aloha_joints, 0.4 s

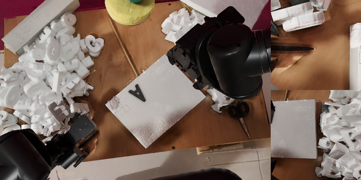R joints -123 -39 120 -130 141 -48 -52, 367 -134 212, 0 0 -100, -88 -47 0, 73. L joints -20 64 -44 -139 53 79 0, 267 198 14, 13 -23 -97, -88 -48 0, 33. Camera 160 51 1056, 22 -5 -97, -23 -97 0
[-0.355, 1.119, -0.767, -2.424, 0.932, 1.372, 0.001, 0.35, -2.147, -0.687, 2.099, -2.270, 2.455, -0.839, -0.915, 0.77]

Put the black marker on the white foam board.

[-0.349, 1.118, -0.751, -2.424, 0.949, 1.377, 0.009, 0.00, -2.147, -0.687, 2.099, -2.270, 2.455, -0.839, -0.915, 0.77]
